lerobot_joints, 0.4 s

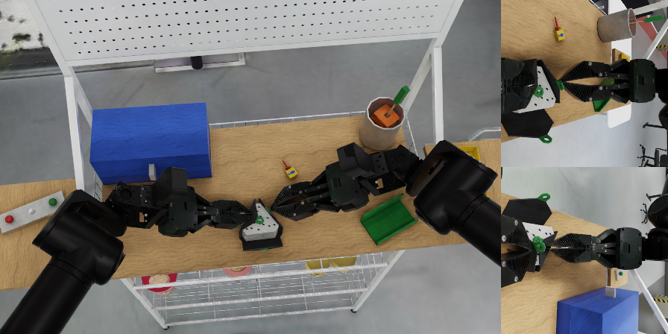R joints -56 -41 74 -74 -42 1 56, 505 -31 160, -2 87 -49, 100 3 0, 0. L joints -44 40 -57 -80 31 9 -58, 499 32 150, 2 -88 -48, -100 -2 -1, 0. Camera 146 60 1100, 43 -5 -90, -11 -99 0
{"right_j1.pos": -55.9, "right_j2.pos": -40.5, "right_j3.pos": 73.9, "right_j4.pos": -74.1, "right_j5.pos": -42.5, "right_j6.pos": 1.5, "right_j7.pos": 55.9, "right_grip.pos": 0, "left_j1.pos": -43.9, "left_j2.pos": 39.7, "left_j3.pos": -56.7, "left_j4.pos": -80.1, "left_j5.pos": 31.4, "left_j6.pos": 9.1, "left_j7.pos": -58.1, "left_grip.pos": 0}

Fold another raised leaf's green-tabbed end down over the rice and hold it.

{"right_j1.pos": -55.1, "right_j2.pos": -39.8, "right_j3.pos": 74.3, "right_j4.pos": -74.6, "right_j5.pos": -42.3, "right_j6.pos": 1.4, "right_j7.pos": 54.8, "right_grip.pos": 0, "left_j1.pos": -43.8, "left_j2.pos": 39.6, "left_j3.pos": -56.9, "left_j4.pos": -79.9, "left_j5.pos": 31.3, "left_j6.pos": 9.3, "left_j7.pos": -57.9, "left_grip.pos": 0}
